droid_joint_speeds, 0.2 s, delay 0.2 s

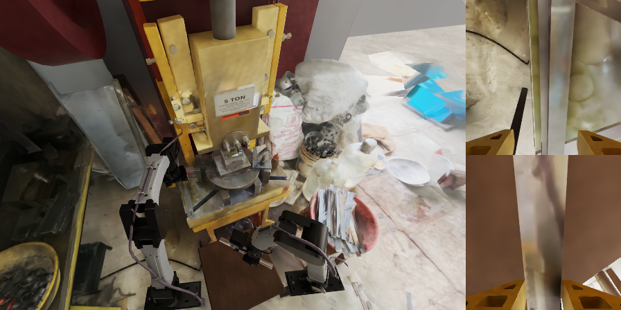R joints 60 110 42 -24 1 2, 123 -59 634, -2 -3 -100, 85 -53 0, 21. L joints -3 117 115 -84 0 -17, 407 253 879, 8 -1 -100, 25 -97 3, 38. Camera -64 29 1603, 64 -4 -77, -9 -100 -3

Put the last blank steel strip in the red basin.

[-0.01, -0.01, -0.01, 0.00, 0.01, -0.01, 1.00, 0.00, 0.00, 0.00, 0.00, 0.00, 0.00, 0.59]
